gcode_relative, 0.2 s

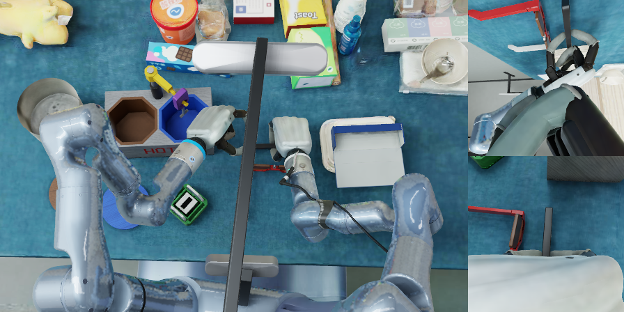R 404 -52 30, -8 46 -89, 98 18 0, 9, tips -12 105 108, -27 119 132, -31 81 85, -49 78 81, -63 79 64. L 367 8 162, -12 -86 -50, 99 -14 1, 26, tips 16 99 117, 36 124 134, 29 80 71, 47 78 67, 63 84 55. Camera -44 -4 1356, 30 3 -95, 10 -99 0

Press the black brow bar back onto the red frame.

T1 G91 G1 X-12.5 Y-1.0 Z22.9 A0.0 B0.0 C-0.1 S0.0
T2 G91 G1 X7.6 Y1.4 Z-9.9 A7.3 B-0.7 C-0.5 S32.5
